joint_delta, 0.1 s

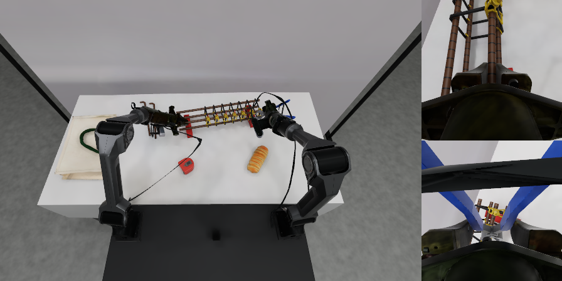R joints 5 100 -54 -64 11 -44, 444 -272 215, 75 -7 -66, -63 -39 -68, 51. L joints -8 130 -81 -68 40 -49, 468 116 110, 32 -66 -68, -95 -19 -26, 12. Camera -161 3 1003, 51 -1 -86, -1 -100 1

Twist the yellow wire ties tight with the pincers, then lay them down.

R500500497506496494496 L500500500500500500488
